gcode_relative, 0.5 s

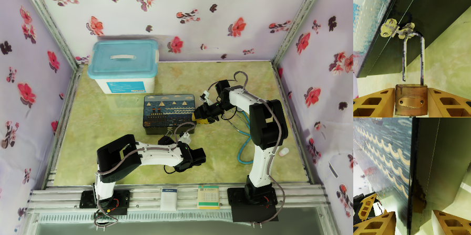R 330 -88 79, -15 79 -60, 11 -59 -80, 34. L 228 54 64, 74 33 -58, -34 -56 -76, 29. Camera -152 11 960, 49 -1 -87, -2 -100 0

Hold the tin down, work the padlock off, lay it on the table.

T1 G91 G1 X-0.1 Y0.1 Z0.6 A0.0 B0.1 C-0.1 S33.0
T2 G91 G1 X-0.8 Y1.2 Z-0.3 A0.4 B0.1 C0.2 S0.0
